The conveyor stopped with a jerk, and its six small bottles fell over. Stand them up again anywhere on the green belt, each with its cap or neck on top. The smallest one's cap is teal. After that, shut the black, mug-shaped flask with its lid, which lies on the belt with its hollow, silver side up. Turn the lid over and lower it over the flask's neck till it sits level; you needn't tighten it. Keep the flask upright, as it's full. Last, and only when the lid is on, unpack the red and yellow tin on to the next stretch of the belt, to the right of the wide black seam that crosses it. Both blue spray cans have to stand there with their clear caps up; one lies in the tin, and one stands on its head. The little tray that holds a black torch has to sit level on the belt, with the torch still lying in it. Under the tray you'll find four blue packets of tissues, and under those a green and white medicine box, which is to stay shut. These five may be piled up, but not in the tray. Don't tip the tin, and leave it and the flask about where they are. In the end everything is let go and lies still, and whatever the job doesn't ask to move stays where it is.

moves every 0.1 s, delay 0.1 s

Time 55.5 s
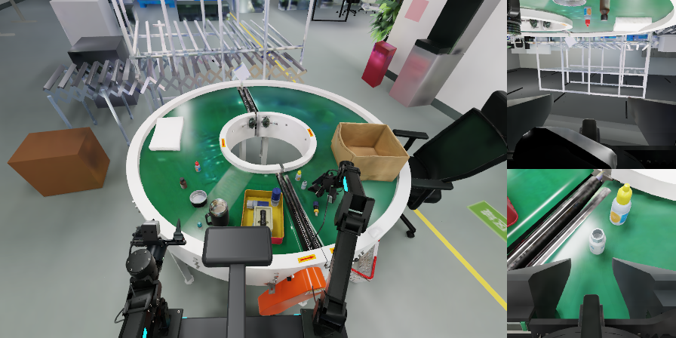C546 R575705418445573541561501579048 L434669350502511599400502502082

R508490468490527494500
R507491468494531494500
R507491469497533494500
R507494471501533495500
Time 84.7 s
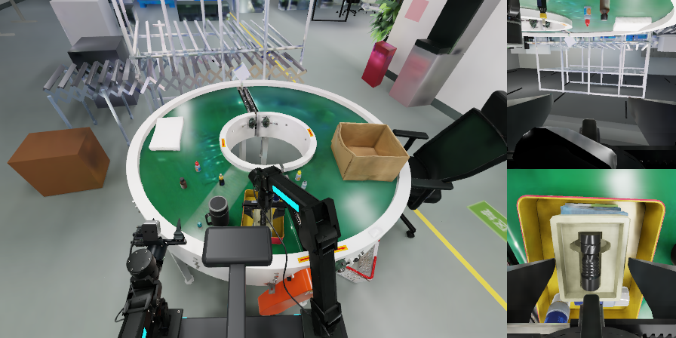C546 R521697368499600498400499499083 L434669350502511599400501502082

R501506502500500500478
R501503501500500500478
R501502500500500500487
R501501500500501500488
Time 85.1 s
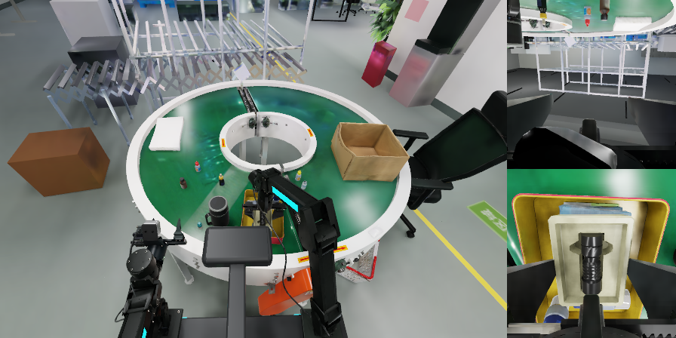C546 R521698368499600498400499499075 L434669350502511599400501502082

R501501501500501500488
R501501500500500500488
R501498500
R501494500
R501487500
R500480501
R500481500
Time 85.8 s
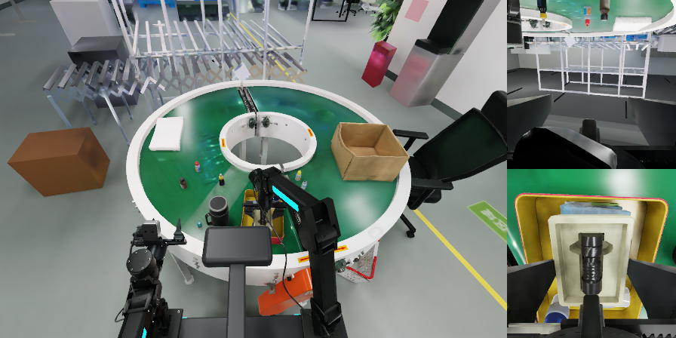C546 R521696369499600498400499499075 L434669350502511599400501502082

R500486499
R500492499
R500495500
R499496500
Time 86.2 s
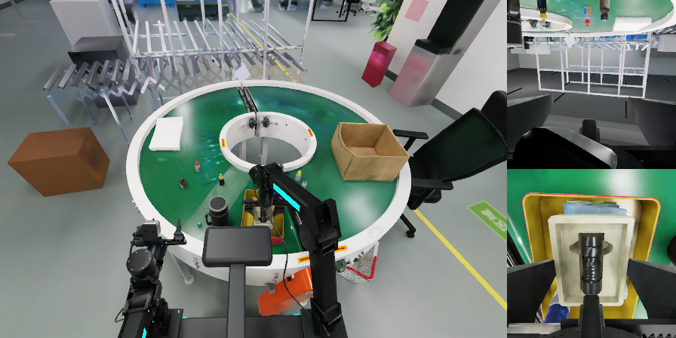C546 R521693369499600498400499499075 L434669350502511599400501502082

R499497500
R499497500
R499497500
R499498500
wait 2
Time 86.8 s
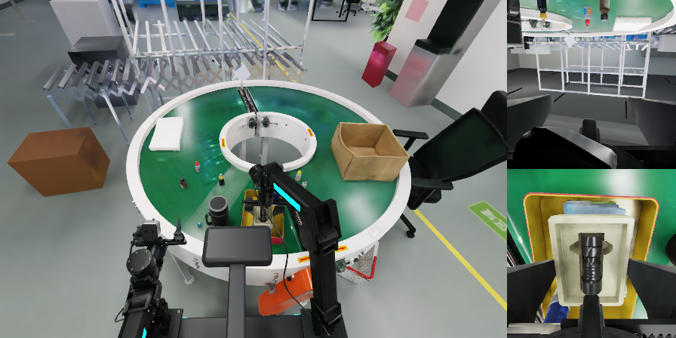C546 R521692369499600498400499498075 L434669350502511599400501502082

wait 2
R506498502
R511495504
R525489508
R537485512500499499490
R550482515
R558482515
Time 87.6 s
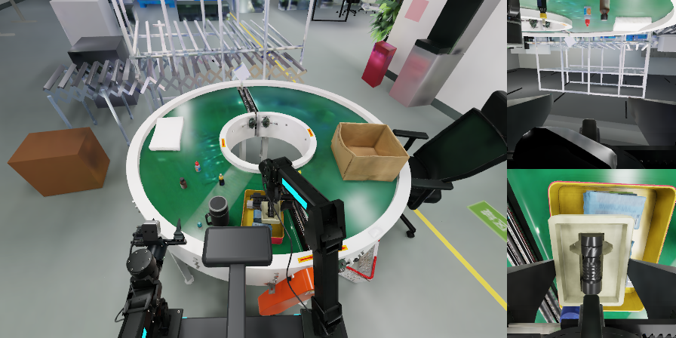C546 R531687373499600499400499499075 L434669350502511599400501502082

R562486514499501500490
R562492513499502500490
R562500513499505500490
R561504513499506500490
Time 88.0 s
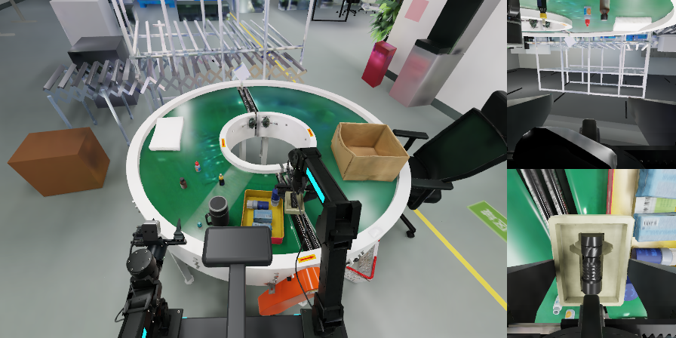C546 R555682380499600500400499502075 L434669350502511599400501502082

R562509512499507500490
R561512511499507501490
R561517509499507501490
R560520508500507501490
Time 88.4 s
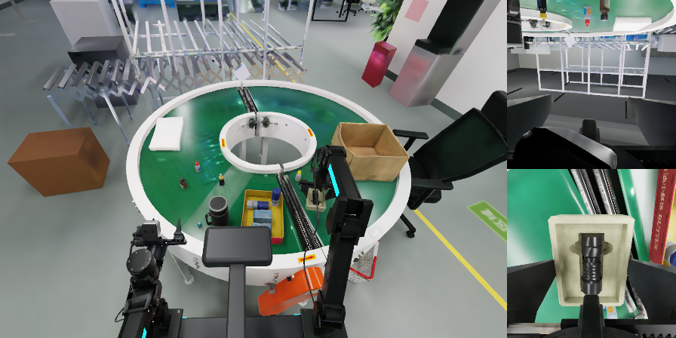C546 R579685385500600499401500513075 L434669350502511599400501502083

R559523506500506501490
R558525506500505501490
R556530504501504501490
R555534502501503501490
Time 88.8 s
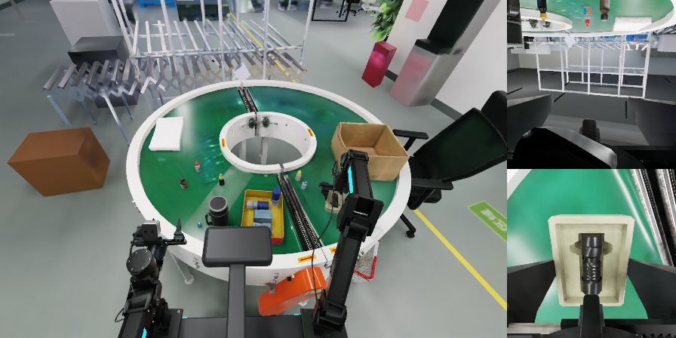C546 R602693387500600498402501522075 L434669350502511599400501502083

R545536501
R535536501501501501490
R518533503
R507532503
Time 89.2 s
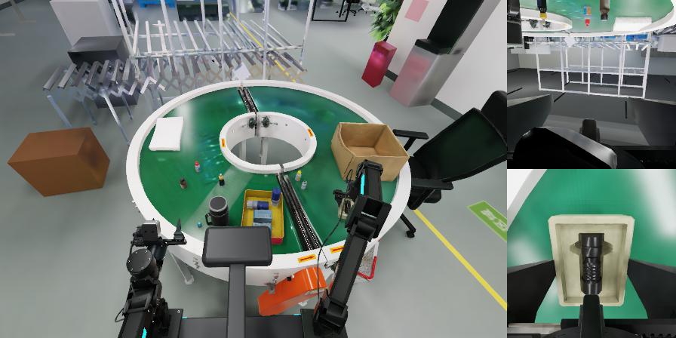C546 R618705387500600498403501525075 L434669350502511599400501502083

R500524503
R499518502
R499511502
R499507501
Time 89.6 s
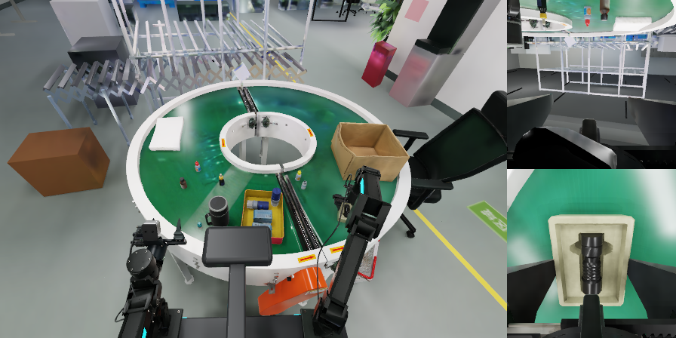C546 R619712388501600498403501524075 L434669350502511599400501502083

R498505501500500502514
R498505500500500502511
R498504500500500502508
R498504500
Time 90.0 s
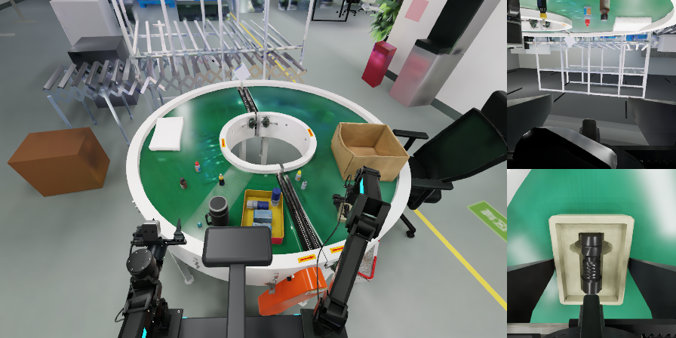C546 R620713388501600499403501524083 L434669350502511599400501502083

R498504500
R499503500
hold
hold
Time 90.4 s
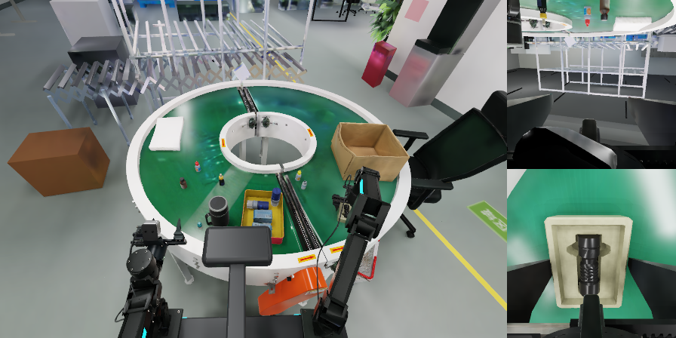C546 R619714388499600498403500524083 L434669350502511599400501502083

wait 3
R500494500
R500487499
R498479499
R495472498
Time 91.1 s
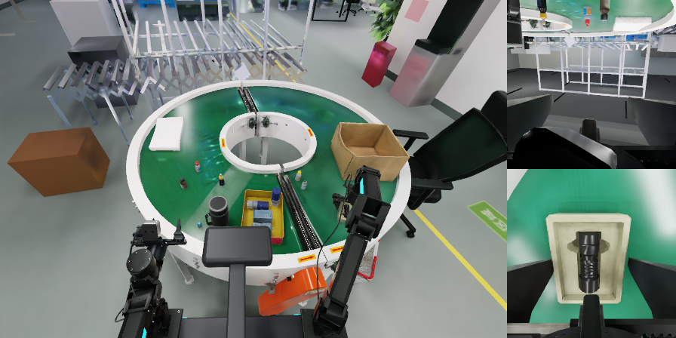C546 R619712388499600499403499524083 L434669350502511599400501502083

R478470497497500501500
R461473495495499501500
R439479492492498501500
R430482490491497501500
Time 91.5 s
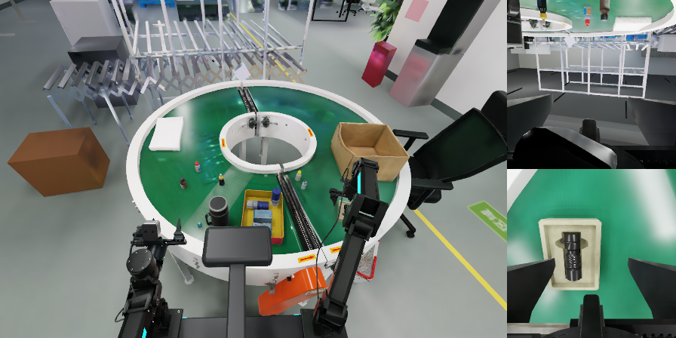C546 R610702387498600495403499523083 L434669350502511599400501502083

R427486488491497500500
R426488486492497499500
R427489485495497498500
R428490485497496497500
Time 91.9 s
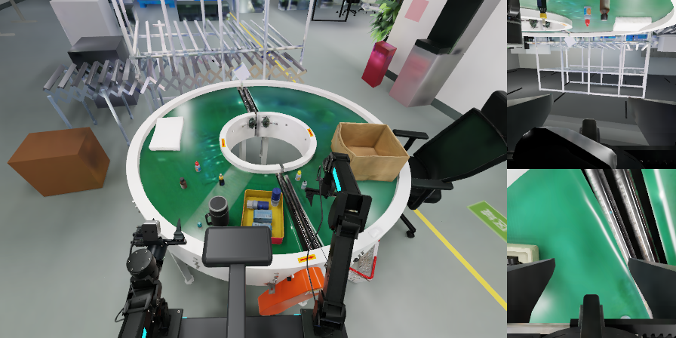C546 R581697382498599485401500516083 L434669350502511599400501502083

R429490486500495497500
R429491487502495497500
R429493486505495498500
R429494486507495499500
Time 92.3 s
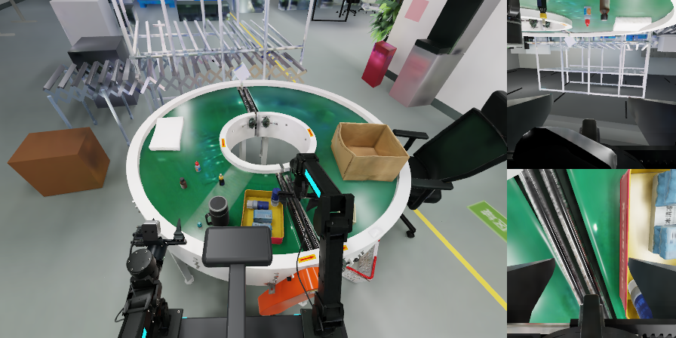C546 R553694376501599485400503507083 L434669350502511599400501502083

R433497487508496501500
R437500488509496502500
R453506491508498502500
R465511494507499502500
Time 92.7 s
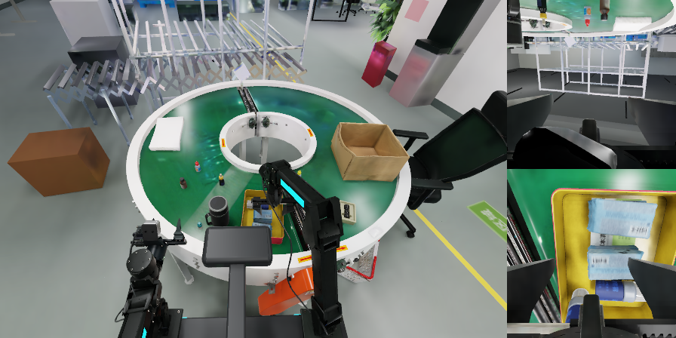C546 R528694370501600494400500499083 L434669350502511599400501502083

R483513499504500501500
R495512502
R500507502
R501504500
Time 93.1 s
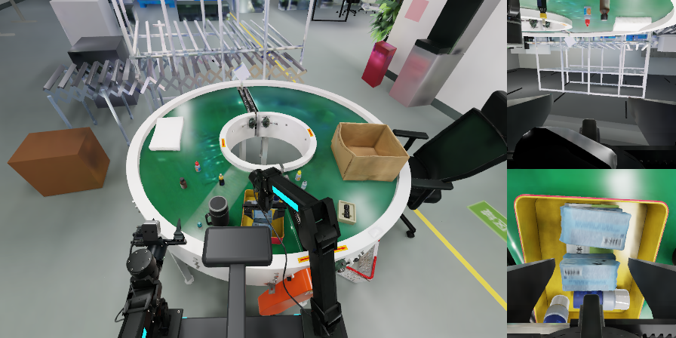C546 R521698368499600497400498498083 L434669350502511599400501502083

hold
hold
hold
hold
hold
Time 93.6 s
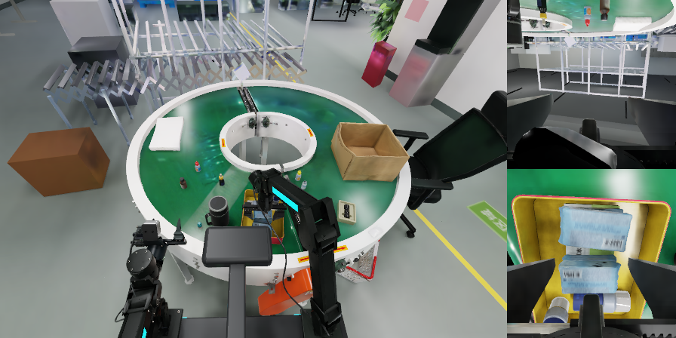C546 R521699368499600497400498498083 L434669350502511599400501502083

hold
hold
hold
hold
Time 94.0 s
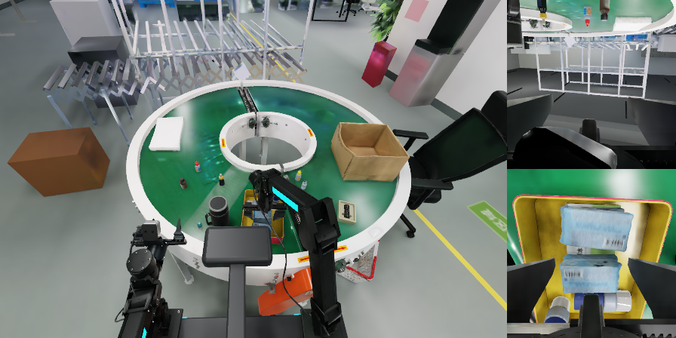C546 R521699368499600498400499498083 L434669350502511599400501502083

hold
R500504500
R500509501
R500520501
R500529502
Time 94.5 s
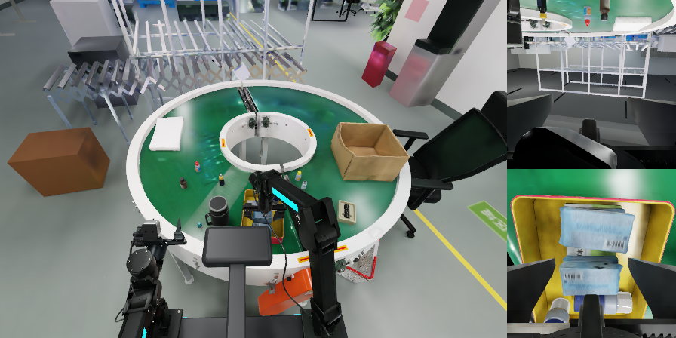C546 R521701368499600498400499498083 L434669350502511599400501502083

R500530502
R500526503
R500520503
R500518502
